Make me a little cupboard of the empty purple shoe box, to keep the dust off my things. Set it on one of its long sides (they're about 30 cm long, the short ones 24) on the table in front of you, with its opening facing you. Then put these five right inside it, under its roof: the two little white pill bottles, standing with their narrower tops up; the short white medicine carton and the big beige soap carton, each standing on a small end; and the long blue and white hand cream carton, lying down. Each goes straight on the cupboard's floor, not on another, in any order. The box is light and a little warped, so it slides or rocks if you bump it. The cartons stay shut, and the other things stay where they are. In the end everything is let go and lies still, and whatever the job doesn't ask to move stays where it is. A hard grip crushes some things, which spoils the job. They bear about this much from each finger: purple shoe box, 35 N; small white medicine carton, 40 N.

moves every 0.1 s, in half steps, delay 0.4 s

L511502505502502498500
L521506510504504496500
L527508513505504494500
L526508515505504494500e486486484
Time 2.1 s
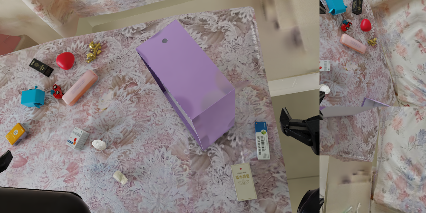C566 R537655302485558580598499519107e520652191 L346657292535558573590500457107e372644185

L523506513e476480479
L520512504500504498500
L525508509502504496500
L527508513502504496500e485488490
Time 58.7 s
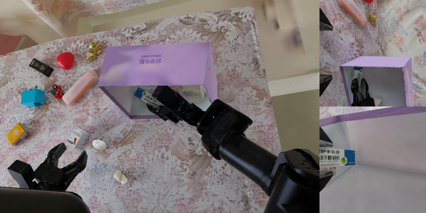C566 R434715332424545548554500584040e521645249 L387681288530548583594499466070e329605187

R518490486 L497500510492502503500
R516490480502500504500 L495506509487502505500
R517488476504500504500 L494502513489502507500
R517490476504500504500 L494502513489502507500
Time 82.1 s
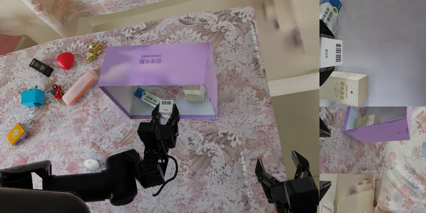C566 R520681277484547587598500519069e579593206 L449705323511532594599500488040e371648251

L502500516
L502500516
L502502516
L500500520
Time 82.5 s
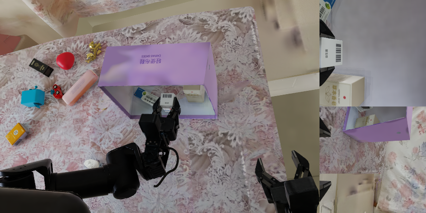C566 R520681277484547587598500519069e579593206 L450705328511532594599500489040e373648252

L500500518
L500500516
L502502514
L501502512
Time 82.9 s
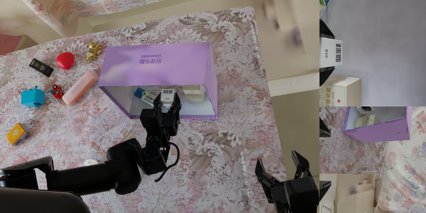C566 R520681277484547587598500519069e579593206 L450706331511532594599500489040e375648253

L501500510
L501500508
L501502508
L499502508
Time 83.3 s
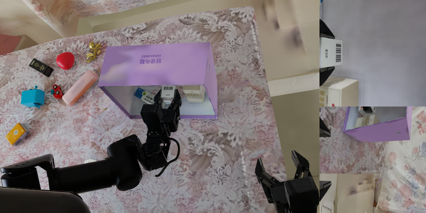C566 R520681277484547587598500519069e579593206 L451706334511532594599500489040e376648254

L499502508
L501502508
L501502508
L501502510
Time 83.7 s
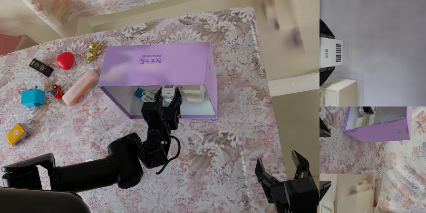C566 R520681277484547587598500519069e579593206 L451706336511532594599500489040e377648254

L499500508
L499502506
L500506504
L500508502
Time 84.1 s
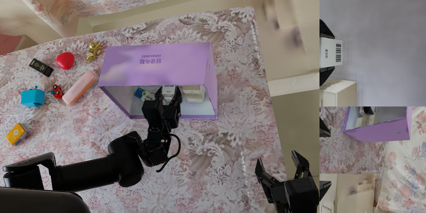C566 R520681277484547587598500519069e579593206 L451707337511532594599500488040e378648255

L500508502
L500506500
hold
hold
